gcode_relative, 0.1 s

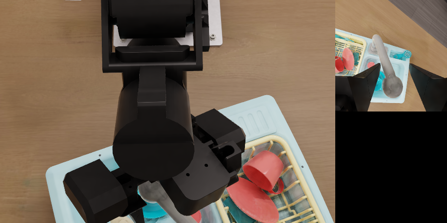R 465 5 289, 55 2 -83, 47 -84 29, 54. Camera 539 11 787, -36 1 -93, 2 100 0

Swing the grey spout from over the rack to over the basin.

G91 G1 X4.8 Y-3.0 Z0.6 A-2.3 B-0.4 C3.3 S55.0
